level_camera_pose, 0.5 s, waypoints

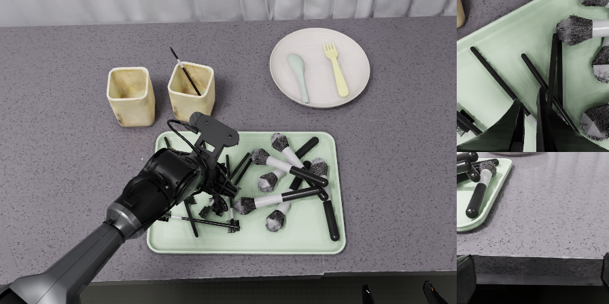R 279 822 167, -7 33 94, 100 3 6, 100. L -37 780 378, 22 86 46, 85 6 -53, 14. Camera 857, -1 88 47, 100 1 0
R570706292493533594600503506100 L491695345522586546585506447014

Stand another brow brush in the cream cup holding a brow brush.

L492701340524590537582501443014
